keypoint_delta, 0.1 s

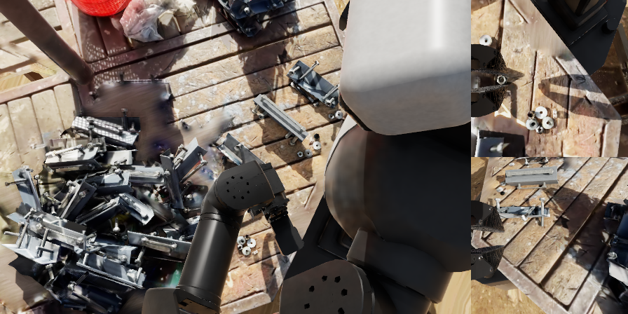R 267 1047 505, -26 87 -43, 54 50 68, 18. L 70 1122 55, 4 99 -14, -91 -2 -41, 14. Camera 1165, 0 99 17, 100 0 0

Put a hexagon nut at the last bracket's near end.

R500500500498498497502502503 L508500521521500505492500500
